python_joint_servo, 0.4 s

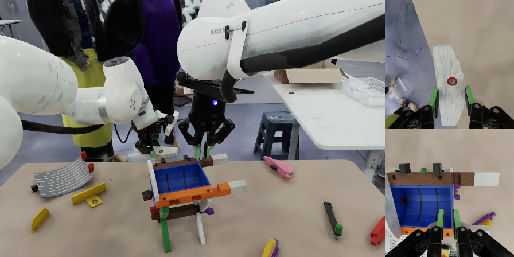R joints 41 8 -6 -100 5 113 21, 499 -27 216, 3 13 -99, 24 -96 -12, 17. L joints -27 34 9 -86 -14 139 96, 739 131 86, 27 -19 -94, -92 24 -31, 42. Camera -90 -28 567, 90 3 -44, 3 -100 -2
right.servo_j([0.719, 0.132, -0.105, -1.742, 0.094, 1.970, 0.371])
right.gripper.move(0.017)
left.servo_j([-0.475, 0.593, 0.162, -1.494, -0.246, 2.423, 1.673])
left.gripper.move(0.042)

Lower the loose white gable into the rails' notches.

right.servo_j([0.696, 0.048, -0.112, -1.838, 0.262, 2.174, 0.412])
right.gripper.move(0.023)
left.servo_j([-0.412, 0.501, 0.123, -1.446, -0.367, 2.170, 1.568])
left.gripper.move(0.001)
